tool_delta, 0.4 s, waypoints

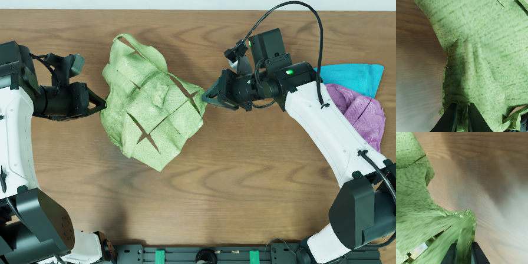R 34 710 336, -75 65 11, 66 75 1, 10. L -210 696 310, 58 76 29, 81 -59 -7, 9. Camera 908, 1 94 33, 100 -2 0

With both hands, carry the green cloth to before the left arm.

R504476571496499498490 L497425484500499495491
